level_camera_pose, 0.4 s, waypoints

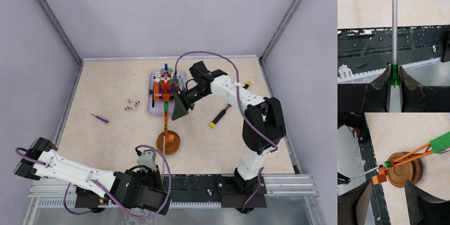R 11 691 376, -83 51 -22, 24 69 69, 54. L -46 733 105, 34 80 49, 92 -39 -1, 12. Camera 855, -2 87 49, 100 2 0
R503673344417551478524569569054 L489683276534580549592461499012

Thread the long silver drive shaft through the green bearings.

R503672344417552479525568569053 L489682277535579550592460499000
